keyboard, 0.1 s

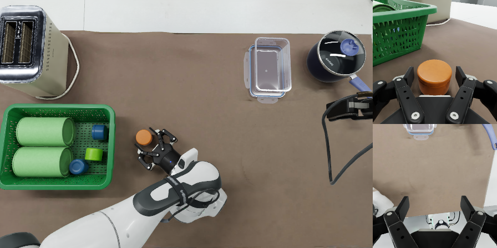R 347 463 91, 10 99 2, 99 -10 -5, 87. L -127 831 89, -72 27 63, 65 -2 76, 71. Camera 862, 2 99 16, 100 -2 0

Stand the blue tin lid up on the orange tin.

L> a2 r13 k1 q1 l2 x1
